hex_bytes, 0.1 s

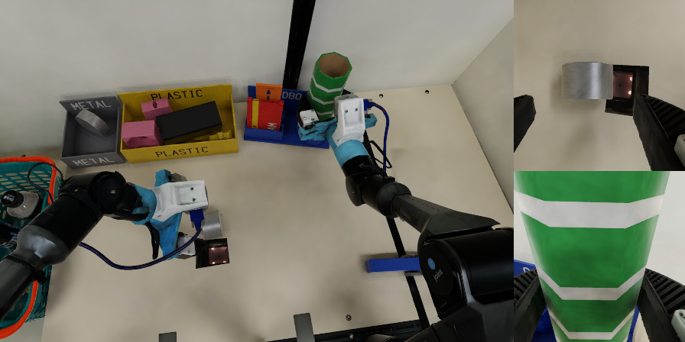R 163 559 442, -22 17 96, 98 0 22, 68. L -113 616 168, 41 91 8, 19 1 -98, 82. Camera 706, 2 91 42, 100 -2 0

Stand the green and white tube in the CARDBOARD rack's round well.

800800800800800800B308008008008008008001AF
